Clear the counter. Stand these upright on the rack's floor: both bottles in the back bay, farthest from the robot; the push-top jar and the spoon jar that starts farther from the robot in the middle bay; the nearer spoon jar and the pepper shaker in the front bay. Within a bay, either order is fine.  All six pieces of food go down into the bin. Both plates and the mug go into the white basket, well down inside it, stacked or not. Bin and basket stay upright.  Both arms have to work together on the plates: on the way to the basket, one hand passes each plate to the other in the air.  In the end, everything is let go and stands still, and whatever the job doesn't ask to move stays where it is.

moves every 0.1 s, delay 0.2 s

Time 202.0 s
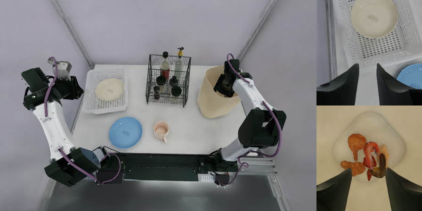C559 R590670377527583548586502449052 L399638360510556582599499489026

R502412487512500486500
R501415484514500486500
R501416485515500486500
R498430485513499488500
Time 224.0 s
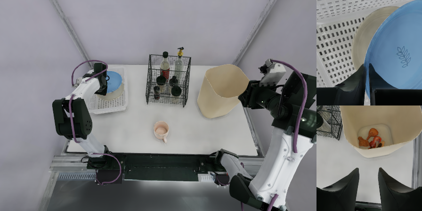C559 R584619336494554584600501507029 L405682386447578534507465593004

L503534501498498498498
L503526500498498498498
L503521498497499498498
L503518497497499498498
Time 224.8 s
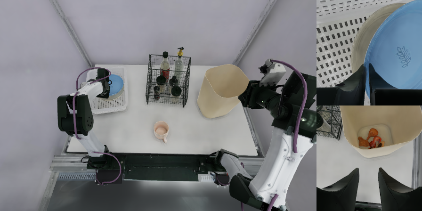C559 R584619336494554584600501507029 L405691388447578534507464593004

L502511496
L502504498
hold
hold
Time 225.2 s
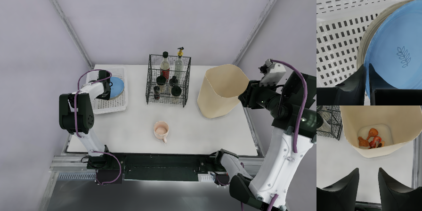C559 R584619336494554584600501507029 L405695387448580531505466594004

hold
L500499499500500501515
L500500499500500501515
L500500499500500501513
hold
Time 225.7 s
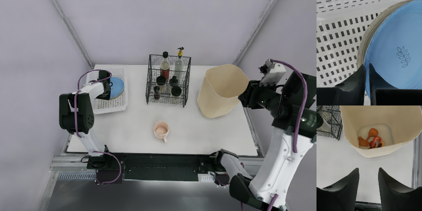C559 R584619336494554584600501507029 L405695387448580531505466594010

L498500499
L498499499
hold
L499489493498500501500
L499480487496500500500
L498463481496500500500
L498445479
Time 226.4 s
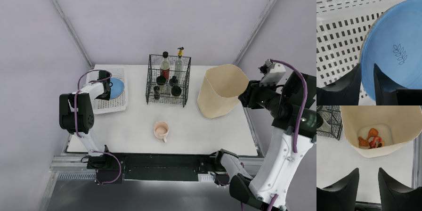C559 R584619336494554584600501507029 L405696386448580530505467594018

L500429481501502501500
L502424479501504501500
L517439470498512503500
L532454461495520505500
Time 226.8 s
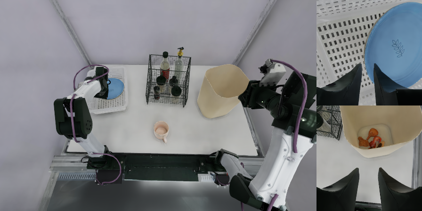C559 R584619336494554584600501507029 L406684382448580530505468595018

L550474450492529507500
L562488443490535508500
L564497438489536509500
L562499439489535510500
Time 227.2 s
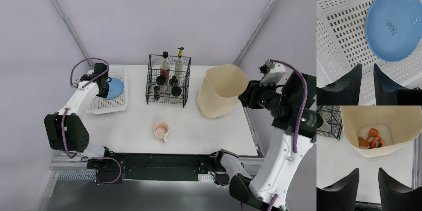C559 R584619336494554584600501507029 L416670373453578540523467592018

L560499441491534511500
L558500441492534511500
L557504442493533511500
L556506444493532511500
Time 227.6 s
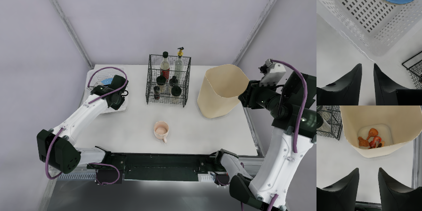C559 R584619336494554584600501507029 L440669356466579551559476577018

L556508446494532511500
L556510447494531511500
L557510448494531511500
L560508449495532511500
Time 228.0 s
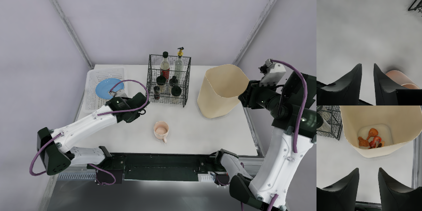C559 R584619336494554584600501507029 L462671338482580558587485548018

L558503458497529508500
L556503466497527506500
L535511485498518505500
L521518499498512505500
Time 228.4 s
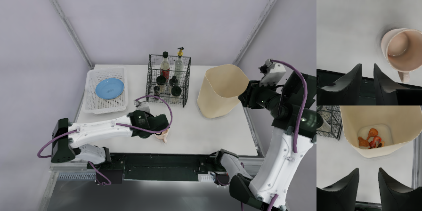C559 R584619336494554584600501507029 L482675322495582558599496515018

L509513504499507503500
L503509503498504503500
L500505501498503502500
L499504500498502502500
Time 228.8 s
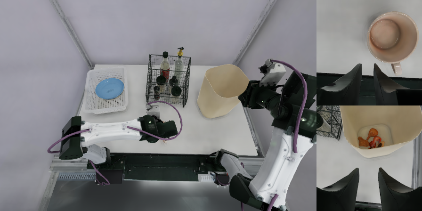C559 R584619336494554584600501507029 L489679320499582558600499503018

L498504499498501502500
L497503499498501503500
L497503499498501502500
L498503499
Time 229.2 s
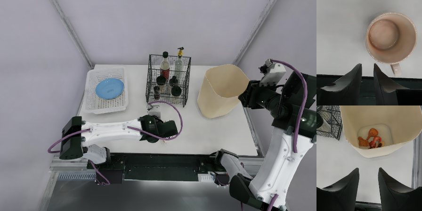C559 R584619336494554584600500507029 L490680320500582558600499502018

L498501499
hold
hold
hold
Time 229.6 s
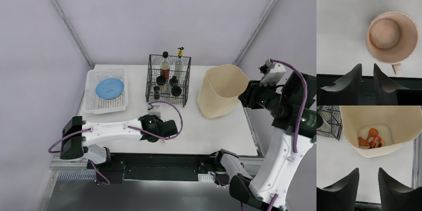C559 R584619336494554584600500507029 L489680320500582557600500501018

hold
L502507506500500500517
L505514512500501499517
L505519516500501499512
L507519517
